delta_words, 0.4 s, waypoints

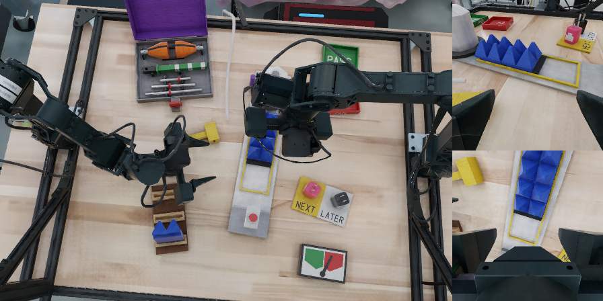R 117 831 258, -23 96 -12, 97 24 3, 79. L -41 901 218, 90 40 18, 20 0 -98, 79. Camera 964, 0 97 26, 100 0 0

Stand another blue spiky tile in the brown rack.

R left 22 down 85 away 8 tipnear 6 cw 11 tipright 13 open 1 L right 0 tipaway 0 open 1
